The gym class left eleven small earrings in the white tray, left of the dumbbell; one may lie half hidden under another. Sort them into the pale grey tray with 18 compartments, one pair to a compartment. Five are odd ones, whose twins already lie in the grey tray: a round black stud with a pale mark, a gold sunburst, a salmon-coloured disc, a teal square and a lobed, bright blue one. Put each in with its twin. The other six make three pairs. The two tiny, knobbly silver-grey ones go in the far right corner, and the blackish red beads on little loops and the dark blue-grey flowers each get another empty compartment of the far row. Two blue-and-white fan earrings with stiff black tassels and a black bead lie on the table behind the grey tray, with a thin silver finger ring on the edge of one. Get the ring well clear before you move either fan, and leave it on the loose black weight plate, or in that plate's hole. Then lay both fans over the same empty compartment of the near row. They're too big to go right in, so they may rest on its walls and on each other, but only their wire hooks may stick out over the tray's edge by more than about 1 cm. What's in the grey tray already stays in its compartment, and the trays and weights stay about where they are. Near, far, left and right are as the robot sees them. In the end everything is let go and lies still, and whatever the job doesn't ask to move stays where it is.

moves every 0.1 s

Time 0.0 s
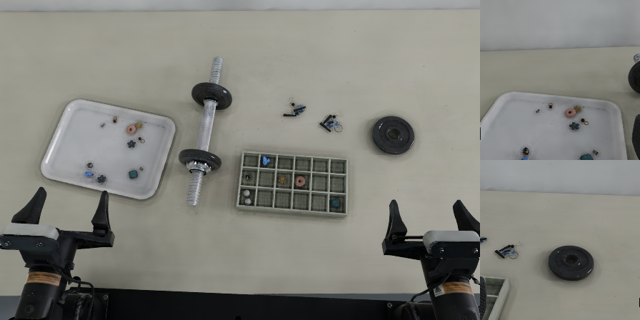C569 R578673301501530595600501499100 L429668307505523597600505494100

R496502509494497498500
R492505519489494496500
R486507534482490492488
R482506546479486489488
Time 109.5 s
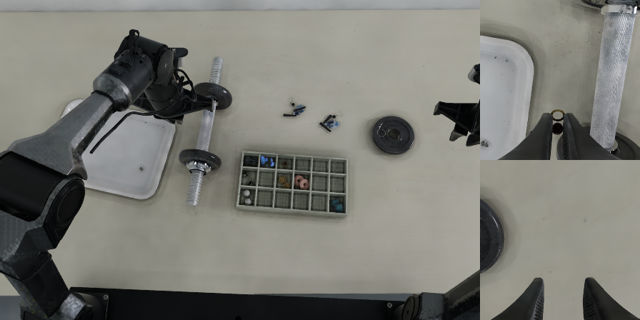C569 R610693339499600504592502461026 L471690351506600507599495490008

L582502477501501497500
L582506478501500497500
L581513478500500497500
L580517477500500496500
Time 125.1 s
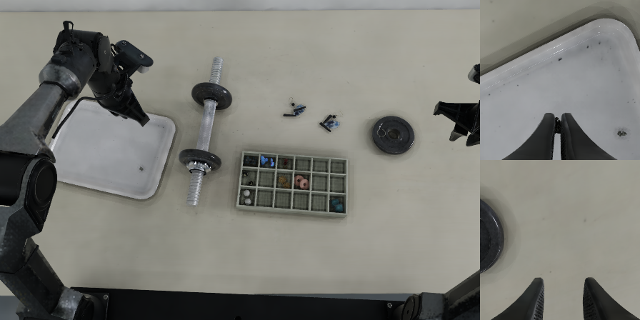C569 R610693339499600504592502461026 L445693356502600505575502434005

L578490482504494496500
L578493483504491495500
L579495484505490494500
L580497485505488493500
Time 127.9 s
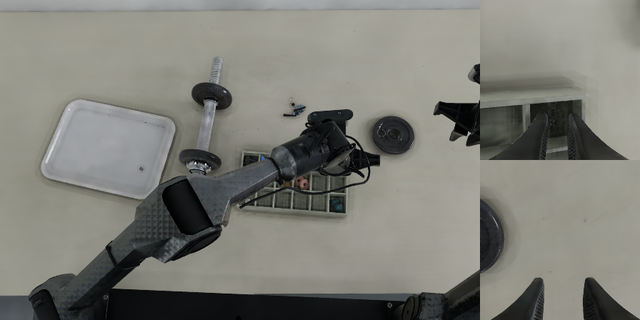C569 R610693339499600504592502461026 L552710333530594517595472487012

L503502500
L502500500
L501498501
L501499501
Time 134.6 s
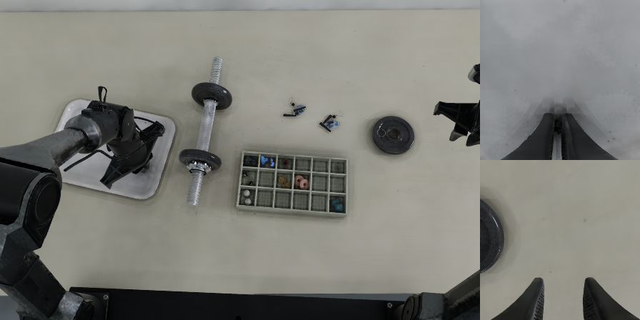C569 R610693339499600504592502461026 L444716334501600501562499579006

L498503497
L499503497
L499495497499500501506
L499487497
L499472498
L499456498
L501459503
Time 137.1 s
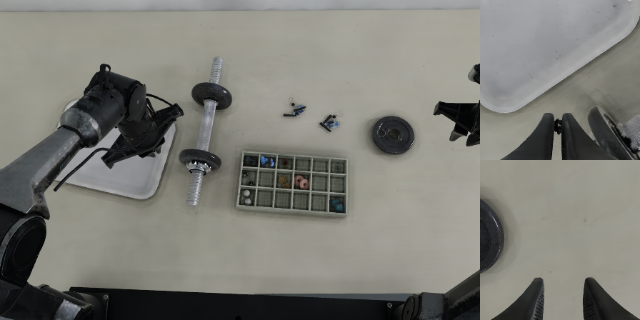C569 R610693339499600504592502461026 L455692335502600503577496564006

L565470498507537498500
L566476498508537498500
L568482499508537498500
L570488500508537499500
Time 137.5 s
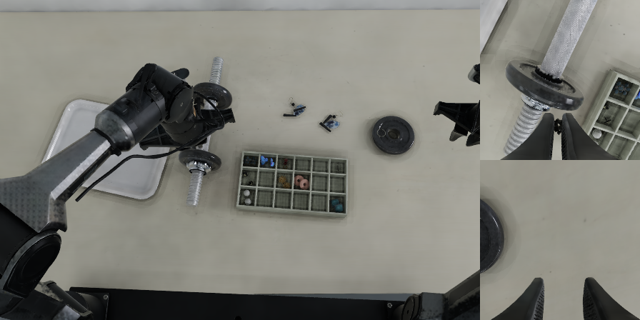C569 R610693339499600504592502461026 L481681335510599512597488522006

L572494500508537499500
L573498500509538499500
L576503500509538499500
L579506500510537500500
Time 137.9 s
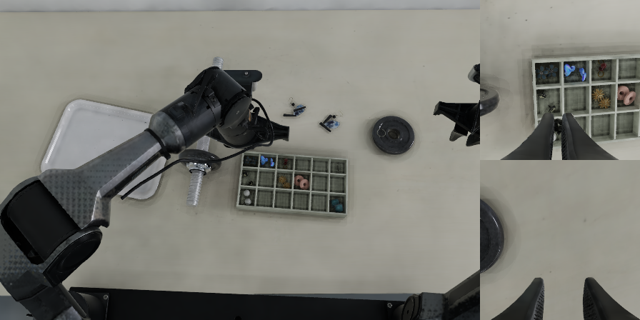C569 R610693339499600504592502461026 L503679334517598514598486484006

L582512501510536499500
L582516501511535499500
L580524501511532498500
L579530501512530497500
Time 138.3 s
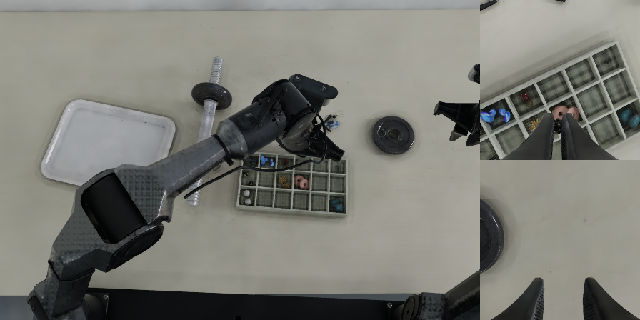C569 R610693339499600504592502461026 L534684334525595516582488443006

L571540502510526497500
L564548502509523498500
L544549502506517500500
L529547501503512502500
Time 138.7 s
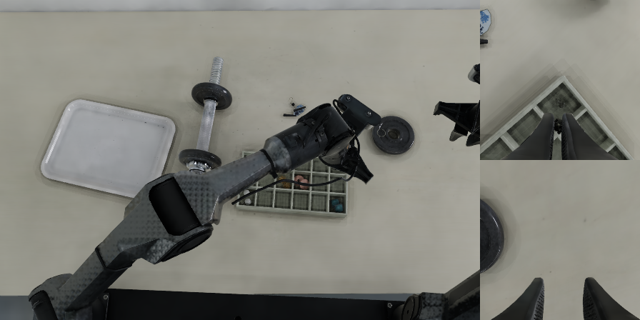C569 R610693339499600504592502461026 L552700333529594516566492425006

L516535501502507501500
L509525501502504500500
L506517500502502499500
L506514500
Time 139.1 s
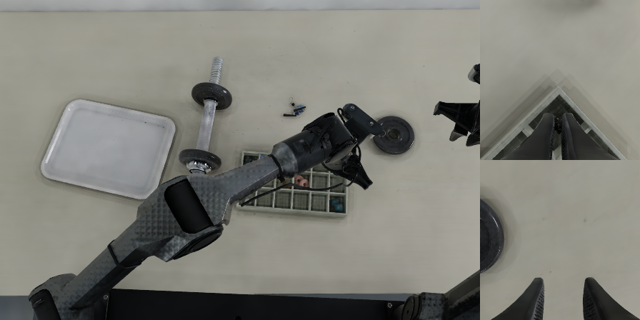C569 R610693339499600504592502461026 L554707333529594516563493423006

L504511499
L503509499
L503507499
L503505499
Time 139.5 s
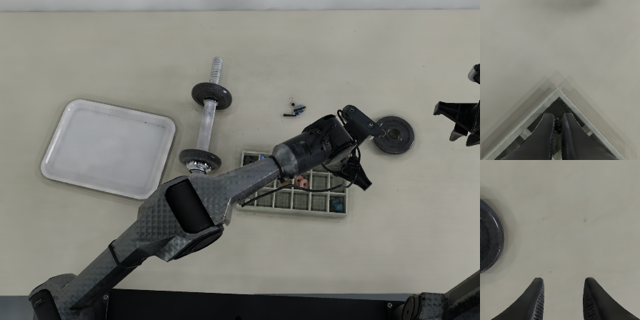C569 R610693339499600504592502461026 L554708334529594516563493423006

L503505499501501499514
L503505499501501499506
L503504499
L502502499
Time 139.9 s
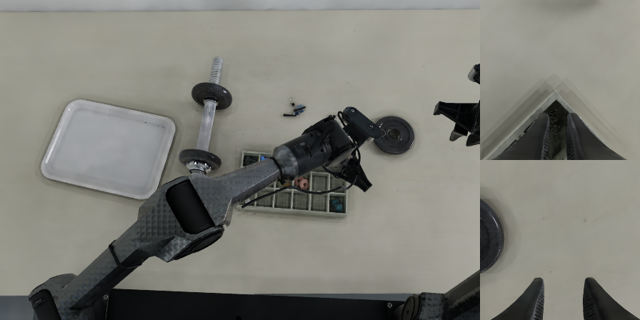C569 R610693339499600504592502461026 L555709333530594516563493422012

hold
hold
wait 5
L499490500
L499481500
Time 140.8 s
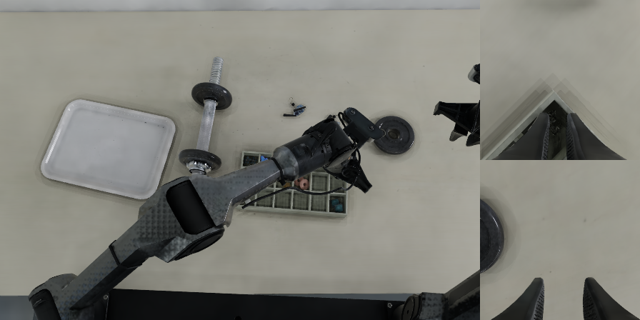C569 R610693339499600504592502461026 L555709333530594516562494422012

L484469500500499501500
L470458499
R490501503 L447458499500496501500
R481501506 L432463501500494501500
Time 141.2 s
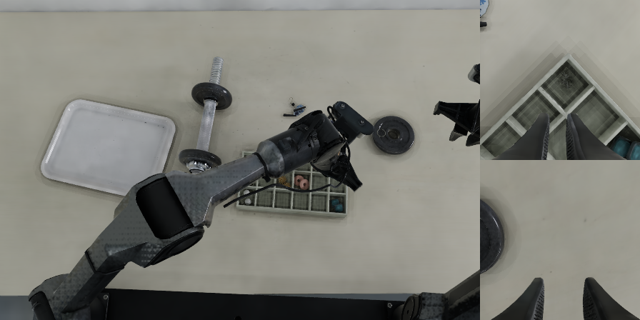C569 R609693339499600504592502461026 L544699331528595516563495423012

R462504512500501501505 L422471503501492500512
R447506516500503501505 L420476502501491500512
R435509519500509501515 L420479500501491500516
R429513521501514502513 L420481500501491501510
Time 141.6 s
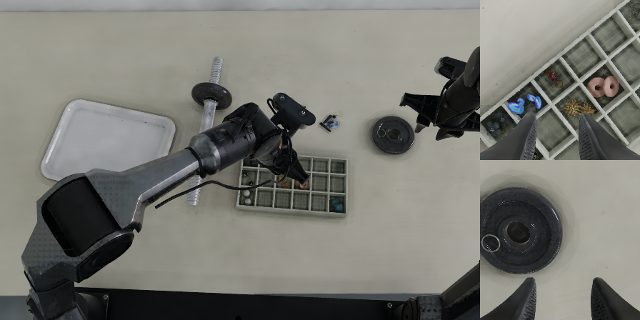C569 R592694344498600503590503456039 L517691331524595518570496429030

R427515524502519502515 L420483500501489501514
R427515526502521502509 L419485499500488501510
R430515526502520502500 L419487499500486501513
R434515525502518501500 L418488498500485501509
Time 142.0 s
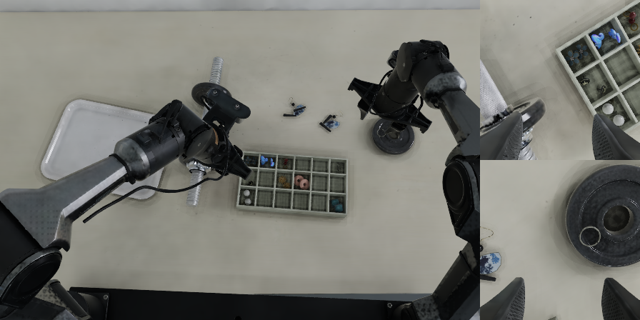C569 R571698351497600504580504440050 L493687331520596521578497438046

R444514521501514501500 L418489498500483501505
R452513518501510501500 L418491497499481501500
R465510512501505500500 L418492496499478501500
R476509508 L417494494498476501500
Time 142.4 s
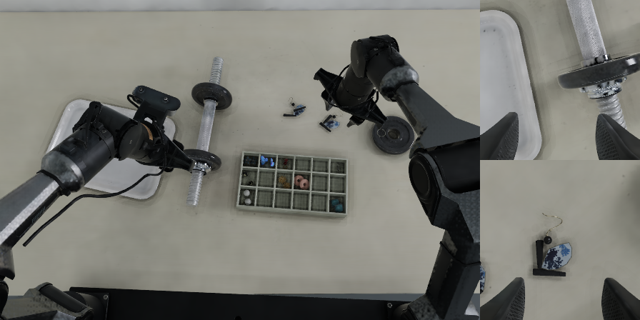C569 R552702357497600506571506430050 L461684331513596526591499459051

R487506505 L419495493497474501500
R494504503 L422496492497474500500
R498503501 L434497492497476500500
R500502501 L444498492498479499500
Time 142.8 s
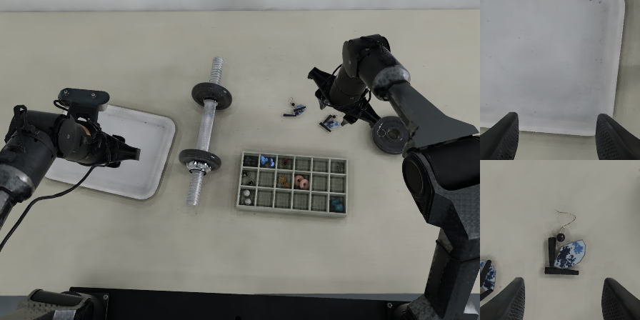C569 R550703358497600507571506430050 L435682331504596527599500486051

R500502501 L460499493498484499500
R500502500 L472499494498488499500
L486500495498493499500
L494499496499496499500
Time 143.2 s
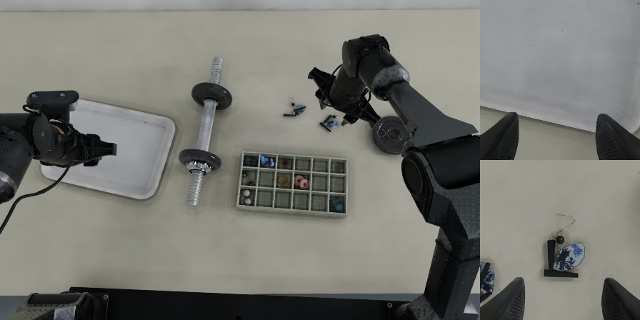C569 R551703359498600507571506430050 L426682330500596527600500498051

L499499496
L500499496
L500500497
L500500497
L500500497
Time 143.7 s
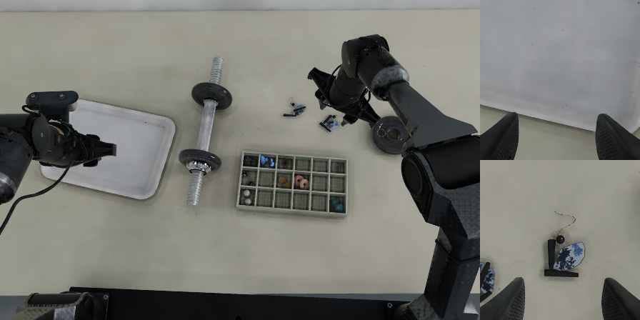C569 R551703359498600506571506430050 L426682330500596527600500498051

L500500497
hold
hold
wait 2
R501506501498501500500
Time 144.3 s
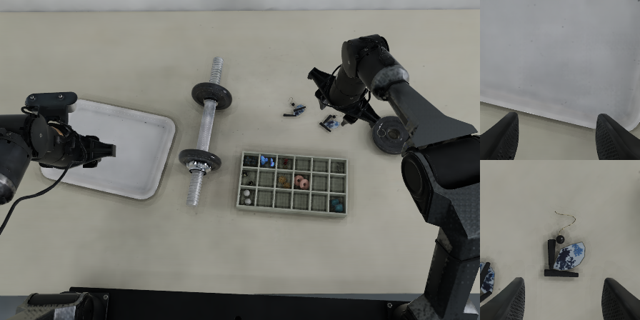C569 R551703359498600506571506430050 L426682329501597526600500499051

R503512503496501500500
R504517504495501499500
R503517503496501499500
R503520502496501500500
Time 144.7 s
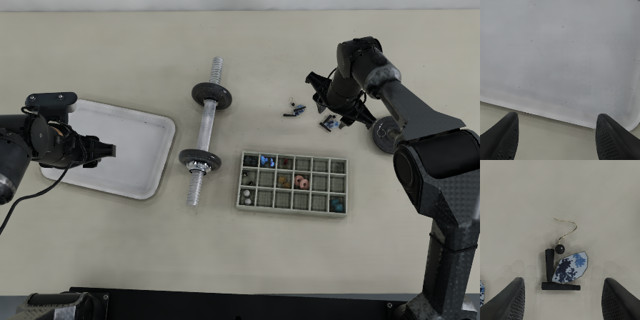C569 R551709359499600502571502430050 L426682329501597526600500499051

R503523501497501500500
R503521502
R503517503
R503510504
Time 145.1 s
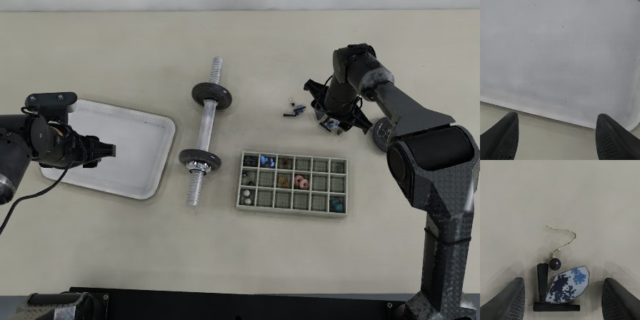C569 R551716359500600498571499430050 L426682329501597526600500499051

R503507502
R503505501
R503504501
R503504500
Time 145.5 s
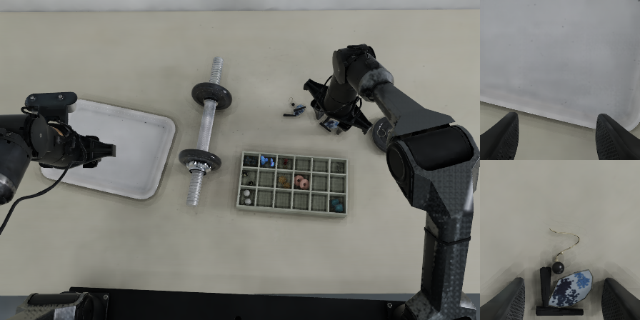C569 R551716359500600499571500430050 L426682329501597526600500499051

R503504500
R503504500499501500495
R503504500499501500495
R503504500499501500492
R503504499499501500492
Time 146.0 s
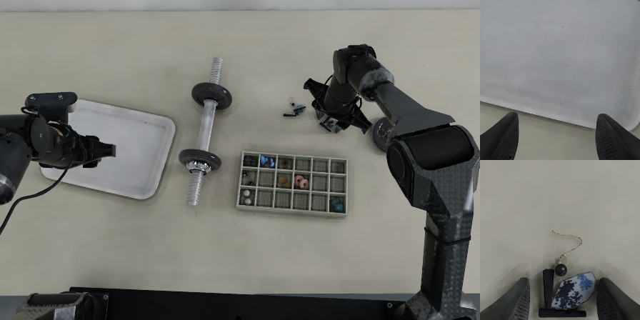C569 R551716360499600500571501429042 L426682329501597526600500499051

R503503498499500500492
R502503498499500500492
R501503498499500500492
R500503498499499500492
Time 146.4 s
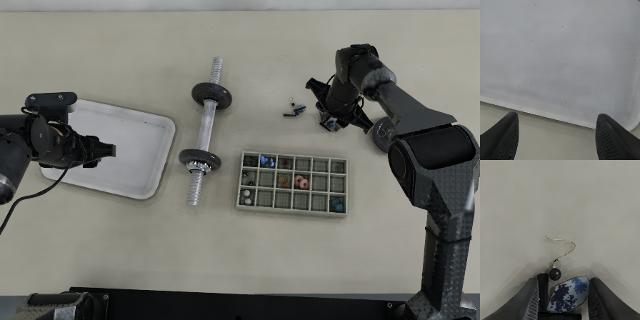C569 R552716360499600500570500429032 L426682329501597526600500499051

R499503498499499500492
R499503498499499500495
R499502498499499500495
R499495498501500500506
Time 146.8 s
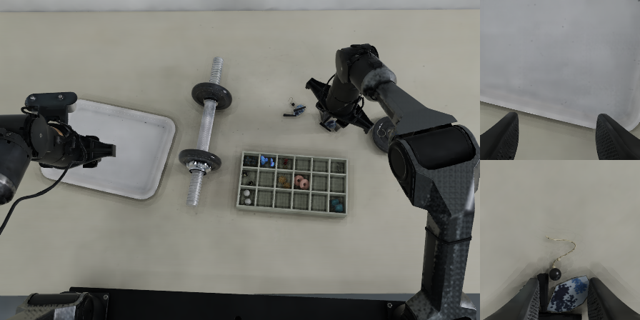C569 R552716360499600500570500429032 L426682329501597526600500499051

R499487499502500500500
R499469499505500501500
R499450499507500502500
R498453502507500502500
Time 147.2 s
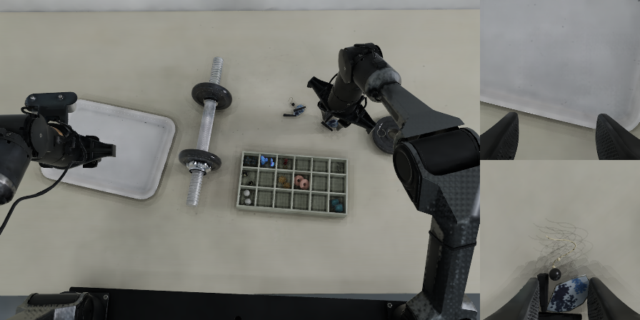C569 R552711359499600502570503429032 L426682329501597526600500499051

R498464504506500501500
R498478503504499501500
R498483502
R498484502
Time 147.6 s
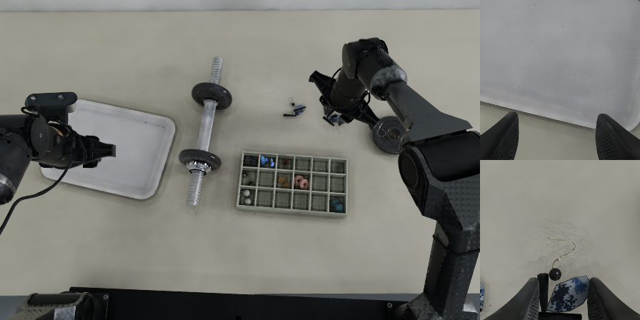C569 R552708359498600504571504429032 L426682329501597526600500499051

R498484502
R498486502
R498491501
R498496501
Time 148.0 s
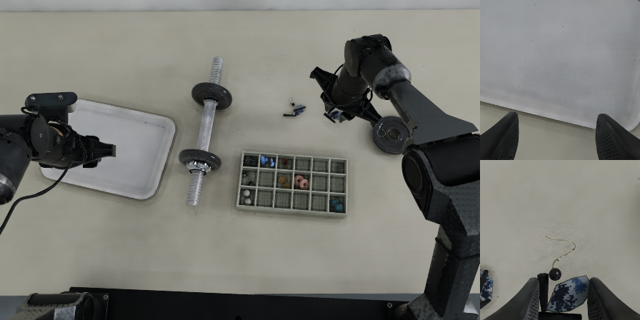C569 R552704360498600506571506430032 L426682329501597526600500499051

R498498501
R498498501
R498498502
R498499501
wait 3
R497496492500498500500
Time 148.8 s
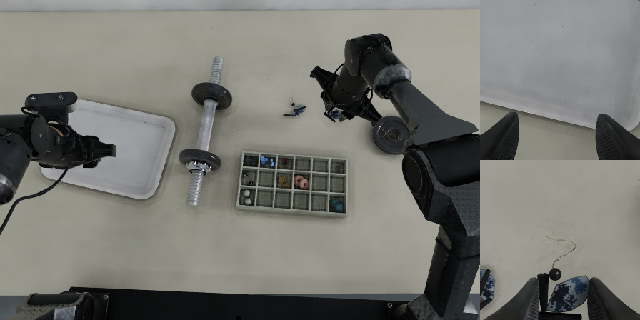C569 R552703360497600507571507430032 L426682329501597526600500499051

R493492482499496500500
R486491462498489499500
R480493446497484498500
R475497433497477498500
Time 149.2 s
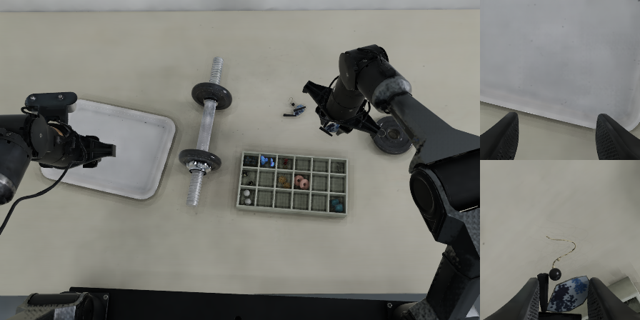C569 R547699347498600504579504439032 L426682329501597526600500499051

R473499428497473498500
R474502429497470498500
R475504432498470498500
R479506442499474498500
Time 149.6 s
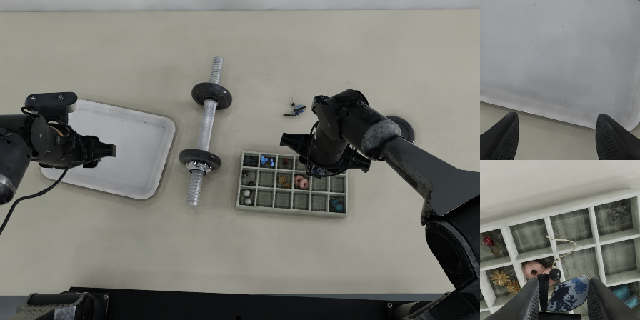C569 R537698323498600499594501467032 L426682329501597526600500499051

R483508451499477499500
R489509465500484499500
R493509475500488499500
R496507487500494500500
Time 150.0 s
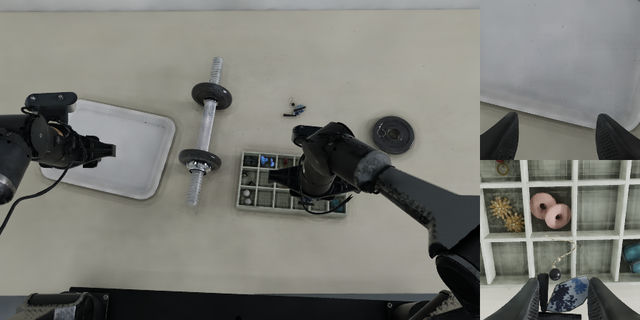C569 R533700311499600498599500485032 L426682329501597526600500499051

R499505494500497500500
R501504498
R501503499
R501503499
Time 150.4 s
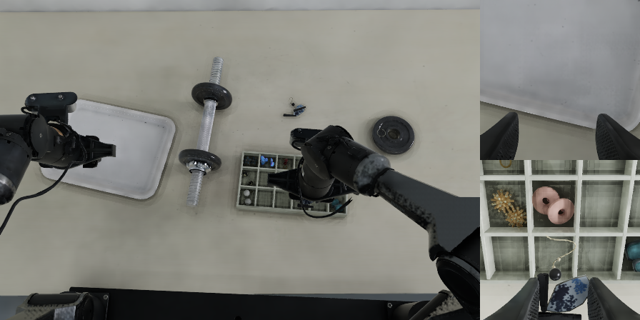C569 R533700311499600498599501486032 L426682329501597526600500499051

R501503499
R501502499
hold
hold
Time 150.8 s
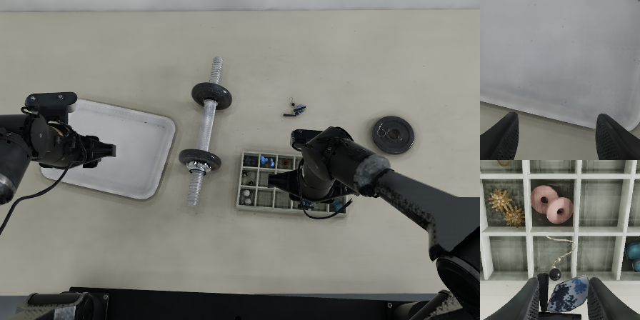C569 R533700311499600498599501486032 L426682329501597526600500499051

hold
R496508500
R493515501
R493520501
R496522500
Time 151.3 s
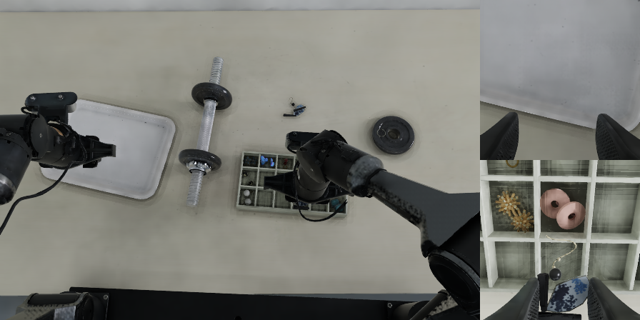C569 R531704311499600499599501488032 L426682329501597526600500499051

R499518499
R500515499
R501510499
R501507500
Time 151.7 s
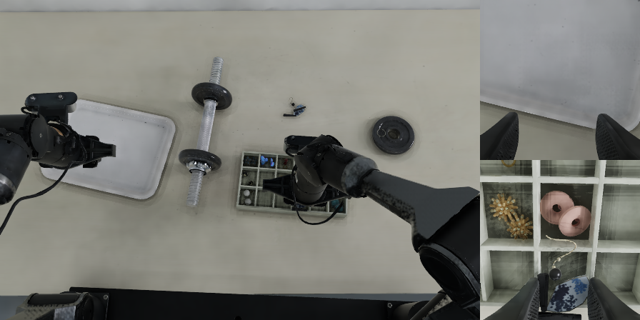C569 R531708311498600499599501488032 L426682329501597526600500499051

R501505499
R501504499
R501504499499501499514
R501503499499501499507
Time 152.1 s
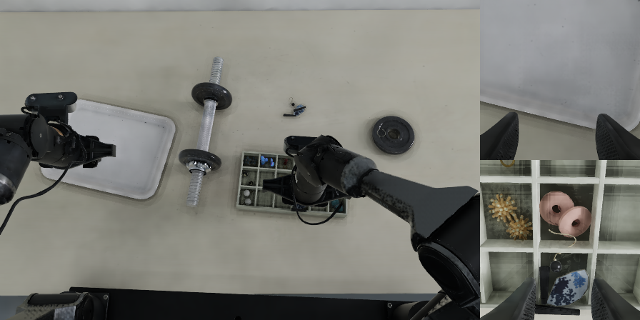C569 R531708311499600499599501488039 L426682329501597526600500499051

R501503499
hold
hold
hold
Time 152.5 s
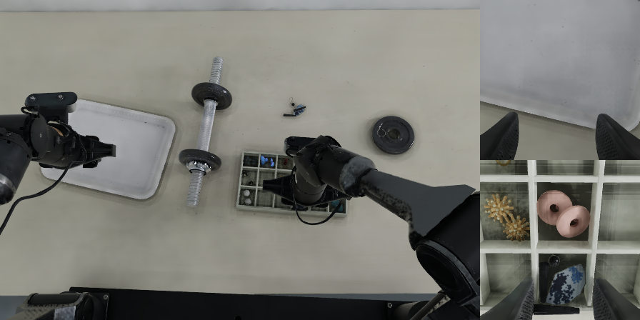C569 R531709311499600498599501487039 L426682329501597526600500499051

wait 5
R500490500
R500481500
R500475508501496500500
R499471518502493501500
R498477534503482502495
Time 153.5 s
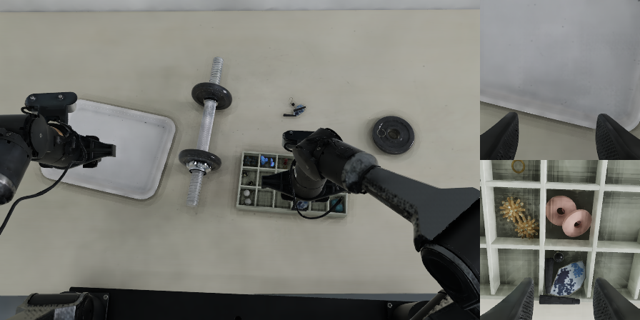C569 R530703314499600499600501492038 L426682329501597526600500499051

R500484546503473502495
R501492548504466501492
R502497544504464500493
R502498539504463500492
